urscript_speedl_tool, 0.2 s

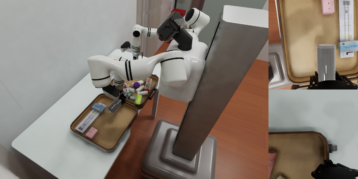R 13 843 1067, 0 100 1, 47 0 88, 6. L -94 786 679, -7 99 12, -85 -13 52, 47. Camera 894, 0 71 70, 100 0 0

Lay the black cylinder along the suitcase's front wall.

speedl(in_tool([0.000, 0.000, 0.000, 0.00, 0.00, 0.00]), a=5) # right
rq_move(255) # right
speedl(in_tool([0.131, -0.065, -0.008, 0.09, 0.03, -0.04]), a=5) # left
rq_move(129) # left
